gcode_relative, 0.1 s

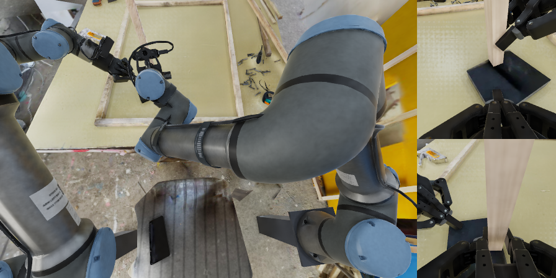R 652 139 55, 72 13 -68, 18 -98 0, 25. L 678 224 11, -19 -76 -62, -98 20 5, 0. Camera 116 -9 648, 37 -8 -93, -9 -99 5

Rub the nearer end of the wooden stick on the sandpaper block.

T1 G91 G1 X-0.7 Y3.3 Z0.2 A0.0 B0.0 C0.0 S0.4
